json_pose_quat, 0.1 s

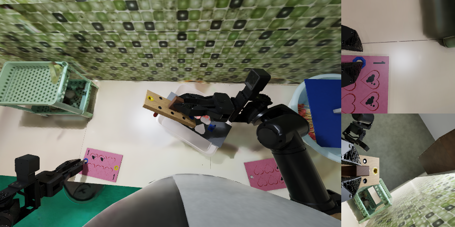R 276 55 236, 0 99 17, 87 8 -49, 18. L 60 484 21, 43 -5 -90, -13 -99 0, 17. Camera 144 44 607, 26 8 -96, 6 -100 -6
{"right": {"position": [0.276, 0.055, 0.236], "rotation": [0.662, -0.558, -0.321, -0.384], "gripper": 0.018}, "left": {"position": [0.060, 0.484, 0.021], "rotation": [0.013, 0.973, -0.062, 0.222], "gripper": 0.017}}

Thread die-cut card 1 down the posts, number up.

{"right": {"gripper": 0.000}, "left": {"position": [0.059, 0.483, 0.016], "rotation": [0.015, 0.973, -0.066, 0.219]}}
